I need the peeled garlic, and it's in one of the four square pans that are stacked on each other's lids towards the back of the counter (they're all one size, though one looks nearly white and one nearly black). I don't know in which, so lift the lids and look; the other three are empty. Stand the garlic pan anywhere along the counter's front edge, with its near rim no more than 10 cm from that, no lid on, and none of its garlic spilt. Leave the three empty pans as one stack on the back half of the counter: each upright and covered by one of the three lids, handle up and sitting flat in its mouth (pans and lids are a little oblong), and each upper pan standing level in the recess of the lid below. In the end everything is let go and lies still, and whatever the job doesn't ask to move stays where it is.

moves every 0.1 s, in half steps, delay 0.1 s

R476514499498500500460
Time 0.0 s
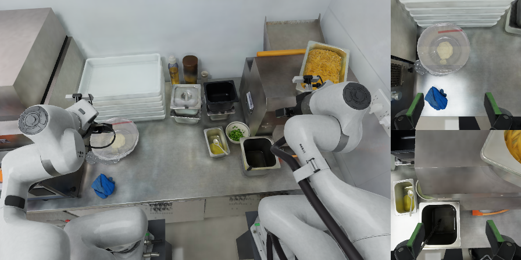C559 R589678376496588548600501507091e584635225 L403681360496589546600500509091e435635214

R454528500494502499460
R409552500490502501460
R372568503486504500460
R344578519484504500460
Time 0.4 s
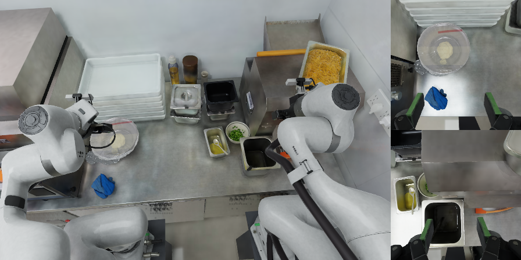C559 R582683375497589545600500507064e584634226 L403681360496589546600500509091e435635214

R330580536482506500466
R326570563480506501476
R324562589475506503486
R329550616475506503495
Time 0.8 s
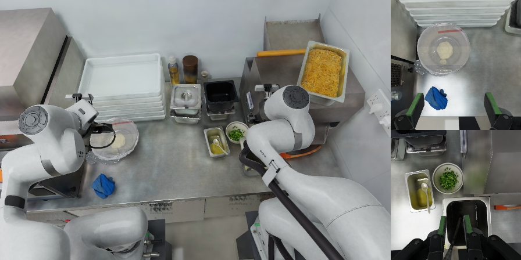C559 R559694377499593538600499505028e583626236 L403681360496589546600500509091e435635214

R329548634473506504500
R331550649473506504500
R338552656473506504500
R345554665473506502500
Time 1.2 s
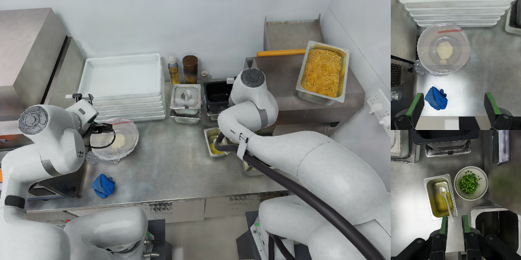C559 R535700392499596528600500503026e577612264 L403681360496589546600500509091e435635214

R346554667476508501500
R349554663474508500500
R350552657472508500500
R350548657472508500500
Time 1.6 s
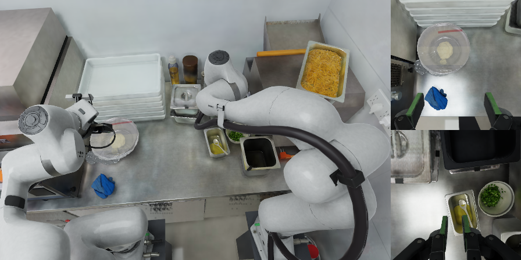C559 R514708412500598518600500502026e571611299 L403681360496589546600500509091e435635214

R348548657472508500500
R355546646476508501500
R367542635478508501500
R396522615486508500500
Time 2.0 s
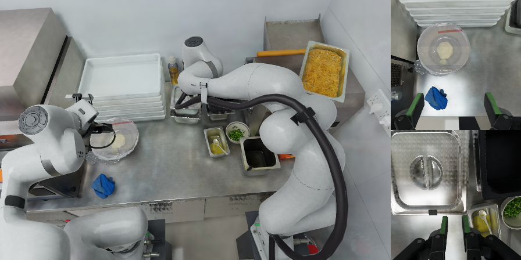C559 R494717430500600505600500500026e564624330 L403681360496589546600500509091e435635214

R423506595490508501500
R455492567494508499500
R477488539496506497500
R491490523
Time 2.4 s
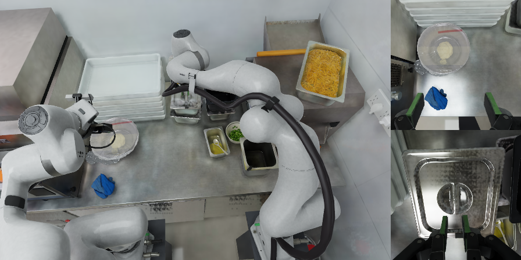C559 R483720441499600500600501499026e556640345 L403681360496589546600500509091e435635214

R496490512
R501490506
R501492504
R502494502
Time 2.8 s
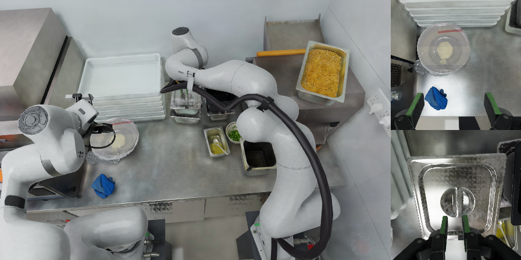C559 R482719443499600499600501498026e554643347 L403681360496589546600500509091e435635214

hold
hold
hold
hold
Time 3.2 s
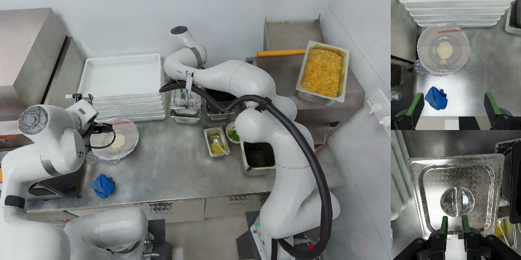C559 R482719443501600499600499497026e553644347 L403681360496589546600500509091e435635214

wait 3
R502508500
R502514502
R503522504
R505528505
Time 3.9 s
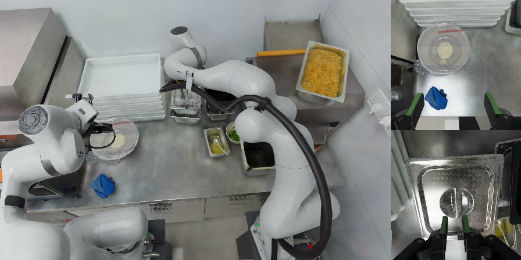C559 R482720444501600499600499496026e553644347 L403681360496589546600500509091e435635214

R503528506
R503528506
R501528508
R501528510504496503500
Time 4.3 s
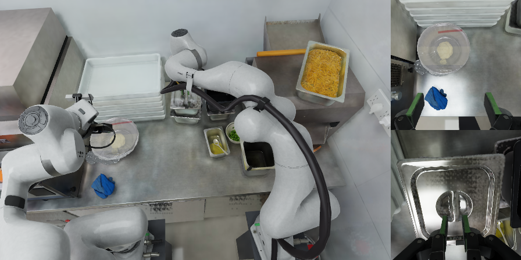C559 R484723444502600498600498496026e553645348 L403681360496589546600500509091e435635214

R501530510504496503500
R499526508504496503500
R499528508505496505500
R499528508505496505500
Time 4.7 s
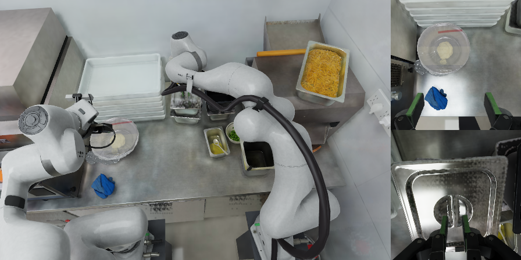C559 R484727444502600497600498496026e553647349 L403681360496589546600500509091e435635214

R499522506503496504500
R499522504504496503500
R499520504503496504500
R499520504503496504500
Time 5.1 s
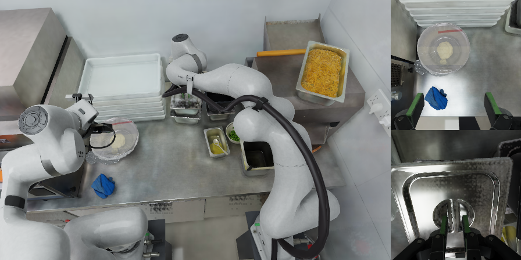C559 R484729445502600498600498496026e553647349 L403681360496589546600500509091e435635214

R499522504503496504500
R499524504503496504500
R499522504503496504500
R499516504503496504500
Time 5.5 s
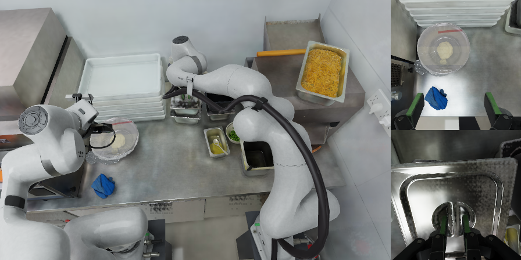C559 R484732445502600498600498496026e553648349 L403681360496589546600500509091e435635214

R499512504504496503500
R499506504504496503500
R499506504503496504500
R497506504503496504500
R497506504503496504500
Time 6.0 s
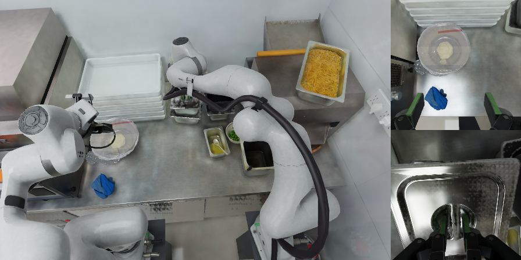C559 R484733445502600498600498496026e553648350 L403681360496589546600500509091e435635214

R500504502
hold
R504498499
R504498497
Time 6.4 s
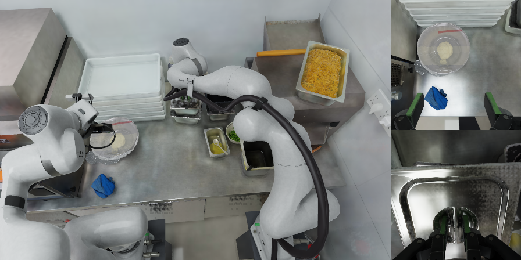C559 R483734446501600499600499498026e553648350 L403681360496589546600500509091e435635214

R503498494
R503498494
R501498494
R499498496
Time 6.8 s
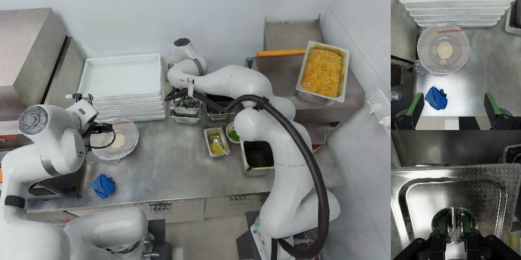C559 R484734446501600500600499498026e554647350 L403681360496589546600500509091e435635214

R499498496
R499498496
R498498498
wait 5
R498498500500500500475
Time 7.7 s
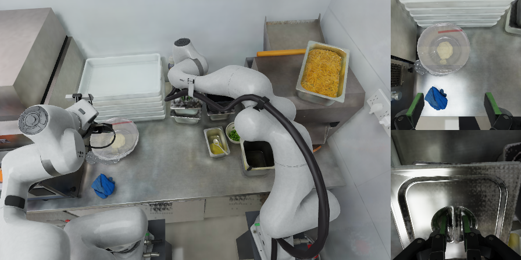C559 R484734445500600499600500498026e554647349 L403681360496589546600500509091e435635214

R498498500500500500475
R500498500500500500479
R500500500500500500489
R500500500500500498492
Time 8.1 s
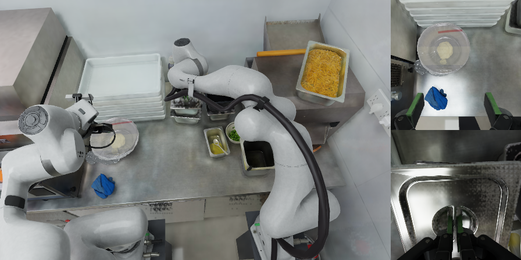C559 R484734445500600499600500498009e554647349 L403681360496589546600500509091e435635214

R500500500500500498492
R500500500500500498492
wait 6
R502492500
R502484502
R502466500
R502450500
R500434472
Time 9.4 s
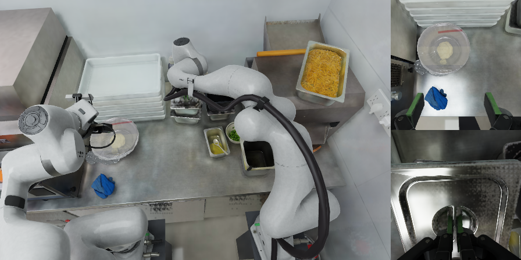C559 R484732445501600499600499498009e554646349 L403681360496589546600500509091e435635214

R500428441
R499438405
R503452375
R508470384
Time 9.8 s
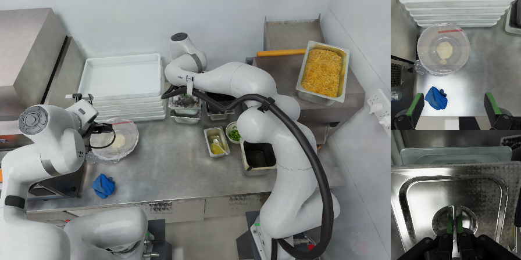C559 R482723438501600499600499500009e555640344 L403681360496589546600500509091e435635214

R511482405502506502492
R514494441503506504492
R514500470503506504492
R510502489503506506492
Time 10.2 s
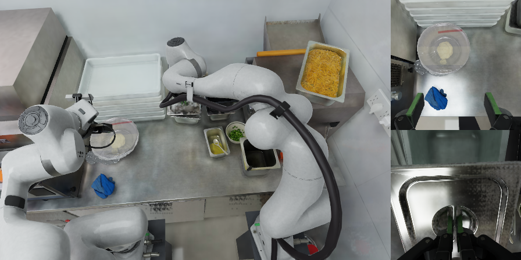C559 R482719425503600498600497501009e557630336 L403681360496589546600500509091e435635214

R504502499503506506492
R498502502503506508492
R496500501503506508492
R496498499503504506492
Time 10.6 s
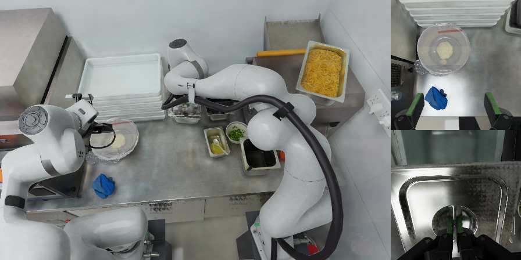C559 R484720424502600499600498499009e558629334 L403681360496589546600500509091e435635214

R498496500
R498496498
hold
hold
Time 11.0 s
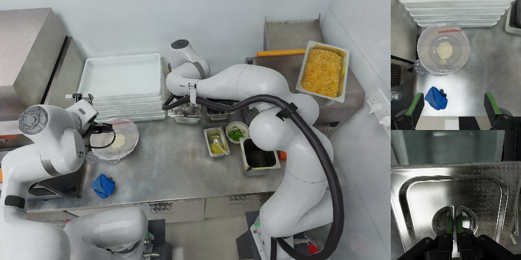C559 R483720424500600500600500498009e559628334 L403681360496589546600500509091e435635214

hold
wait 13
R520502515498482500492
R541504524498464500492
R566504537498442500492
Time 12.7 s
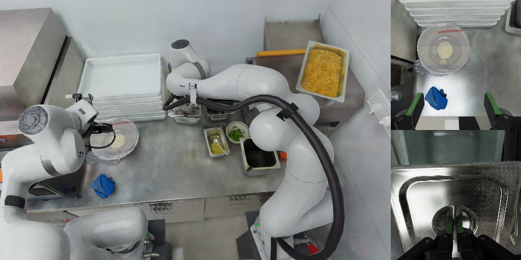C559 R484720424500600500600500501009e560627333 L403681360496589546600500509091e435635214

R583506543498428500492
R589506544498422500492
R589508542500418498492
R587508540500418498492
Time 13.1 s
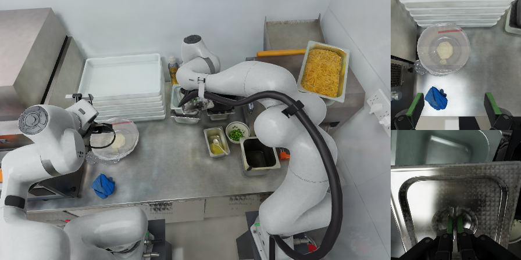C559 R496720431500600500594500534009e564627335 L403681360496589546600500509091e435635214

R586508538500416498492
R585508540500416498492
R587508542502416498492
R589508544502414498492
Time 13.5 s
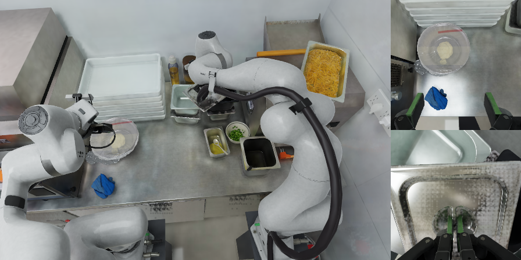C559 R510721438500600499573501568009e570627337 L403681360496589546600500509091e435635214

R589508544502414498492
R589508546502414498492
R586506548502414498492
R584506550502414498492
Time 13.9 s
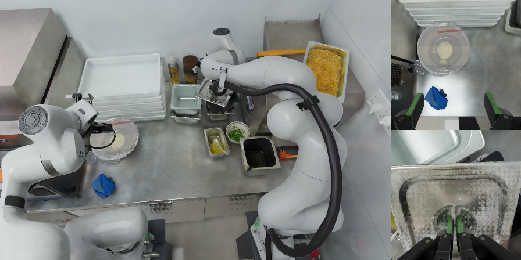C559 R524722444500600499540501592009e575628338 L403681360496589546600500509091e435635214

R582504553502414498492
R568502548502428498492
R553502539500442498492
R529500526500462498492
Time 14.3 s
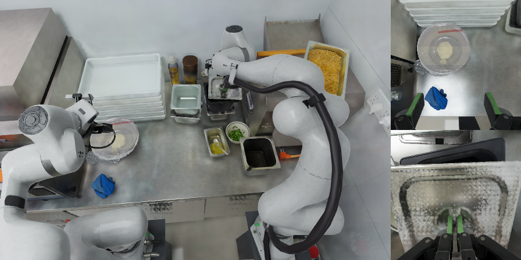C559 R536722450500600500503500600009e580629340 L403681360496589546600500509091e435635214

R512498516500476498492
R501498508498486498492
R499496506498490498492
R501496504499492496492
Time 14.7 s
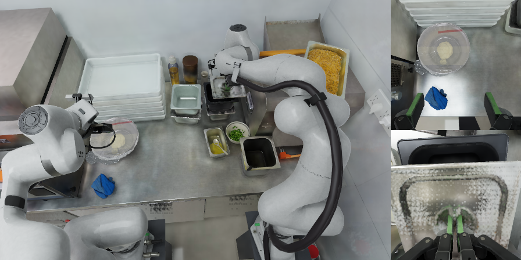C559 R539723452499600501492499600009e581630341 L403681360496589546600500509091e435635214

R503498504499494496492
R504498503
hold
hold
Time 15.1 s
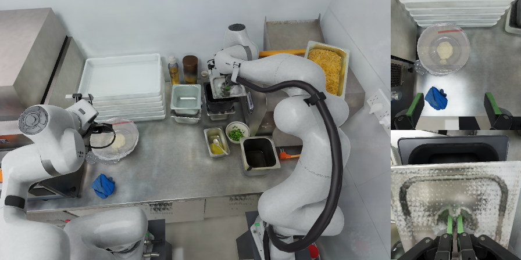C559 R539722452500600501489499599009e581631342 L403681360496589546600500509091e435635214

hold
hold
hold
hold
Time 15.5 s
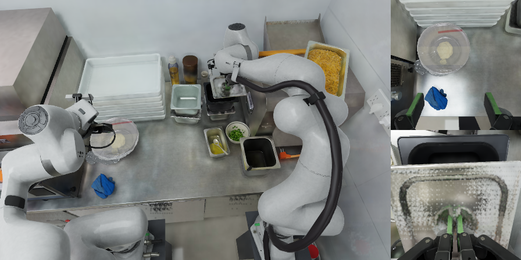C559 R539722453501600500489500599009e581632343 L403681360496589546600500509091e435635214

R480508497
R460516495500502500492
R446526495
R444530496502506500492
R455526502502508500492
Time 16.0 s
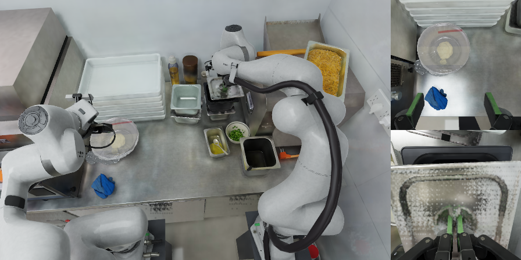C559 R534724451500600499488501599009e580632343 L403681360496589546600500509091e435635214

R473528506504508501492
R486528512504508501492
R494526513506506501492
R496524516506506501492
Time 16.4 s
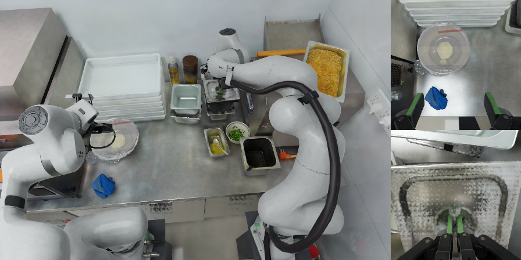C559 R531728450501600498488503599009e579634345 L403681360496589546600500509091e435635214

R496522514506506501492
R496520512506506501492
R498520512506506501492
R498520512508506501492
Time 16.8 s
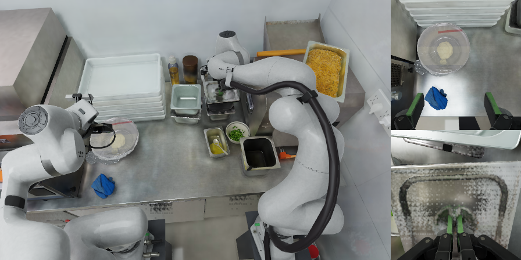C559 R530731450500600497488503599009e579635346 L403681360496589546600500509091e435635214

R498520512508506499492
R499516510506506499492
R499512508506506499492
R499508506506506499492
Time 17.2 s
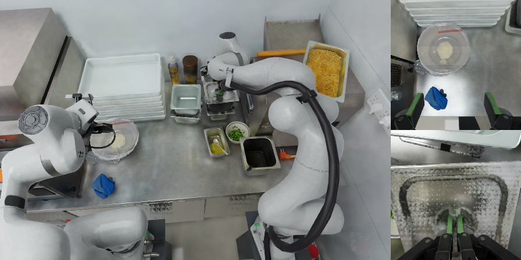C559 R530732451500600498488502599009e579636346 L403681360496589546600500509091e435635214

R499508506506506499492
R499508506506506499492
R499508506506506499492
R497508504506504499492
R498504500
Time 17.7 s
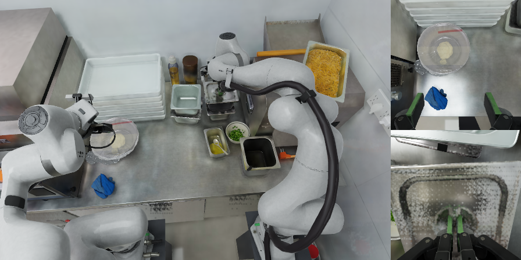C559 R530733452500600499490501599009e579636347 L403681360496589546600500509091e435635214

hold
R501502496
R501502496
R501502494
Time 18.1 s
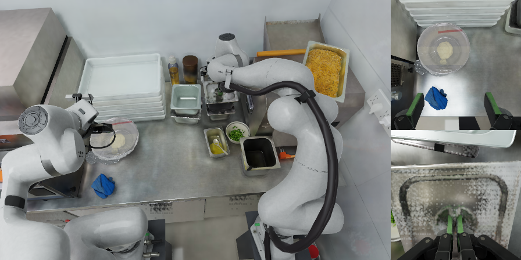C559 R530733452500600501491499600009e578636346 L403681360496589546600500509091e435635214

R501502494
R501502494
R501502494
hold
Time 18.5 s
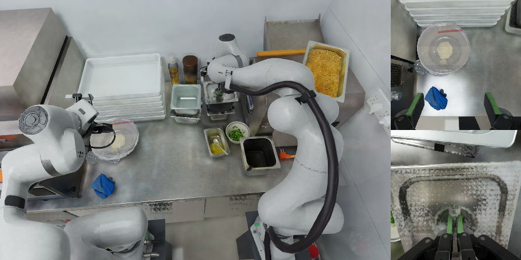C559 R530733452501600501490499600009e578635346 L403681360496589546600500509091e435635214

hold
hold
R500500498498500502517
R500500498498500502517
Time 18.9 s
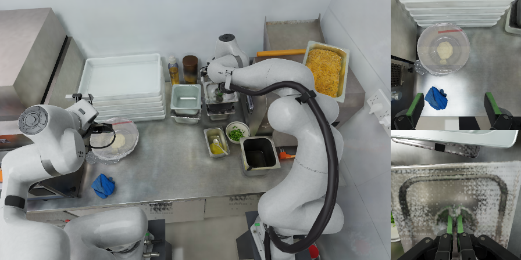C559 R530734452501600501490499600009e578635346 L403681360496589546600500509091e435635214

R500500498498500502517
R500500498498500502507
hold
hold
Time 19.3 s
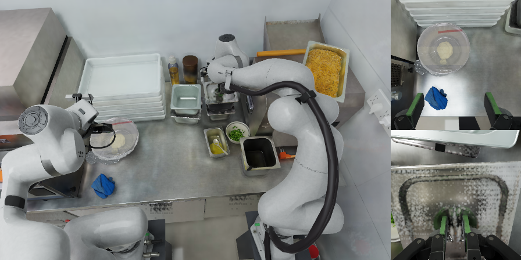C559 R530734452501600501491499600026e578635346 L403681360496589546600500509091e435635214

hold
hold
hold
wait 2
R500476500
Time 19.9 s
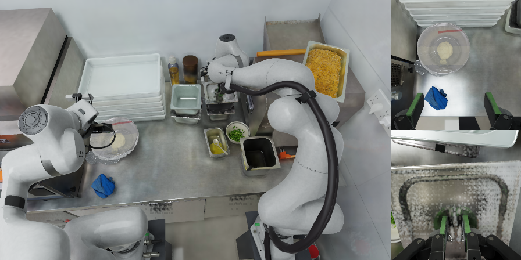C559 R530734452500600501491499600026e578635345 L403681360496589546600500509091e435635214

R500454500
R482430485504500503500
R463412475510500503500
R425416445519502509500
R398428418527504512500
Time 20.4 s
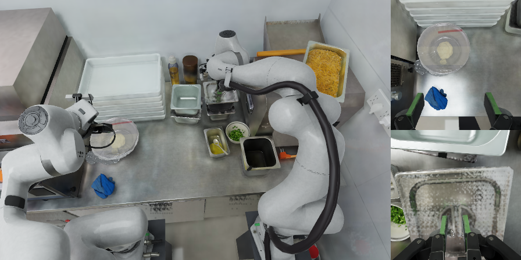C559 R526727450497600502491498600026e577632342 L403681360496589546600500509091e435635214

R380444401532506514500
R380456391534508515500
R381478393536510515500
R383494397540512516500
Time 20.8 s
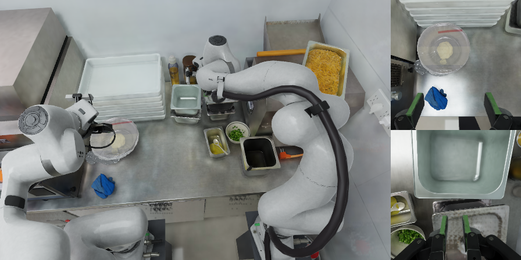C559 R506719438489598514493485599026e574623331 L403681360496589546600500509091e435635214

R395516413538510515500
R409532427535508513500
R438530453527506510500
R457524474521506509500
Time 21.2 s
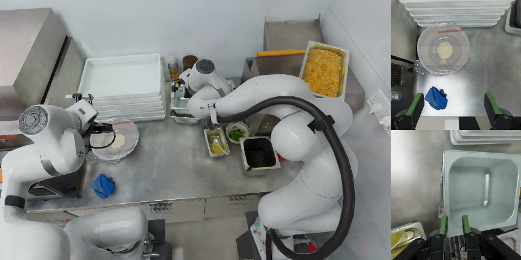C559 R489723424483594529499470595026e570618321 L403681360496589546600500509091e435635214

R476506495517504506500
R485492506514502504500
R489486509510500503500
R487482508510500503500
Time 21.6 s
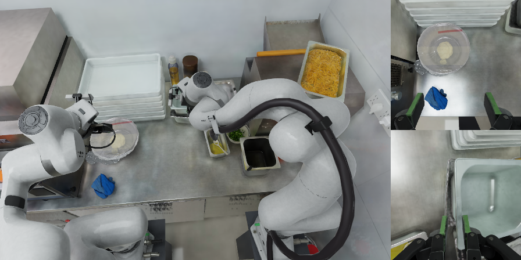C559 R487727421482592534502466594026e569617321 L403681360496589546600500509091e435635214

R487482506510500503500
R487482506508500503500
R490486503506500501500
R494490501
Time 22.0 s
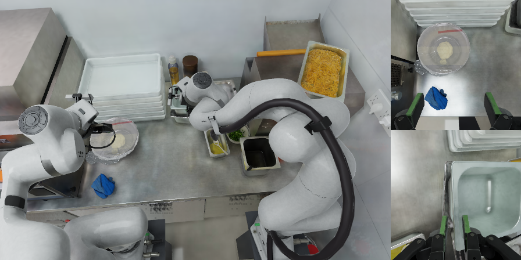C559 R486726422481591536502464593026e569617321 L403681360496589546600500509091e435635214

R498494502
hold
hold
hold
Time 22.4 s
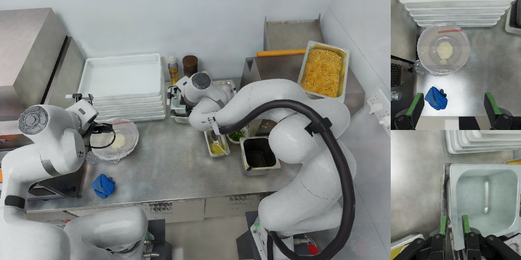C559 R485725422481591537502462593026e568617320 L403681360496589546600500509091e435635214

hold
hold
hold
R498506502500498500511
R496512503500498500511
